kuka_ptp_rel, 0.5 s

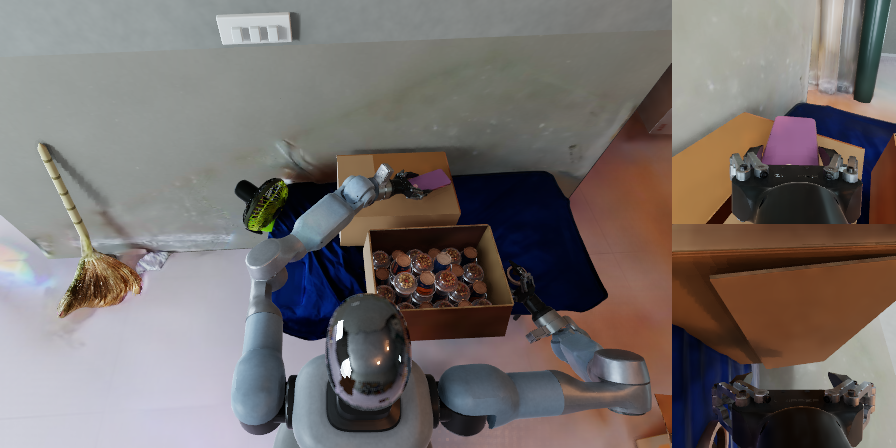R joints 4 5 -91 73 -23 27 70, 468 -503 113, 88 47 2, 0 -4 100, 103. L joints -22 -86 47 -50 -66 25 17, 730 -254 240, 45 -80 -41, -87 -49 0, 78. Camera -171 47 1320, 56 0 -83, -1 -100 -1

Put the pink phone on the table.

R: GRIP(103.6)
L: PTP_REL {A1 3.23, A2 20.84, A3 -0.41, A4 -27.07, A5 -4.54, A6 2.63, A7 -6.19}
L: GRIP(37.1)
